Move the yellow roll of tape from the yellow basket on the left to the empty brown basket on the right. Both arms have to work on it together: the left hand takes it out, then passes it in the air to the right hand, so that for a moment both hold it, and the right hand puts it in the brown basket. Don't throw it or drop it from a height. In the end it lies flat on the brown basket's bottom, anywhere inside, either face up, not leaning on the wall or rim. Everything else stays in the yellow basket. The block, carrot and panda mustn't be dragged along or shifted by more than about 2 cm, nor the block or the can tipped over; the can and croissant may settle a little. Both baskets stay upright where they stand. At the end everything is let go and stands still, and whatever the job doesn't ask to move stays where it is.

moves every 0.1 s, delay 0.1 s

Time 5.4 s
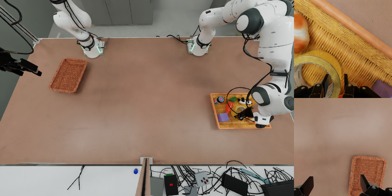C571 R362620321503600504400503505089e361571435 L673726291500600500418500443031e639602390

L501499498500501500470
L501499498500501500482
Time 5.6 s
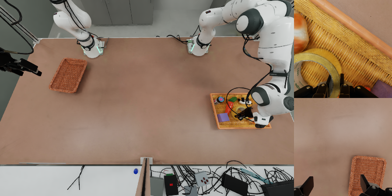C571 R362620321503600504400503505089e361571435 L673726290500600500418500443018e640602390

R506504501 L500489499500500500482
R513508502 L500480499500500500482
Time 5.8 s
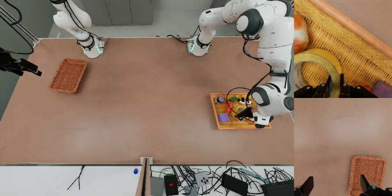C571 R362620321503600504400503505089e361571435 L673726290500600500418500443018e640603390

R523515504500500497493 L500465500
R532520506499500495493 L500452503
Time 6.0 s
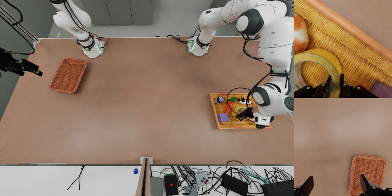C571 R363621321503600504400503504089e361571435 L673725289500600499418500443018e640602390

R542525509499501490490 L487437510
R548527513499501485500 L475427517501501501490
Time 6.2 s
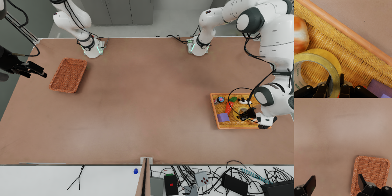C571 R368624320505600505400505503082e362571435 L673720288500600499417499444018e639601391

R552528516498502481493 L454429525500502506490
R552528519498502479500 L437436534498503510490
